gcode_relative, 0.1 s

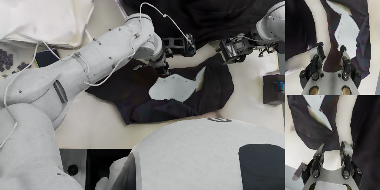R 403 -332 73, -20 33 -92, 95 30 -10, 49. L 357 -105 74, -6 -62 -79, -100 -3 9, 49. Camera 110 203 858, 17 -26 -95, -3 -96 26

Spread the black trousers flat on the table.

T1 G91 G1 X1.1 Y-0.4 Z0.1 A0.0 B0.0 C0.2 S49.7
T2 G91 G1 X-0.1 Y0.2 Z0.6 A0.0 B0.0 C0.0 S50.1
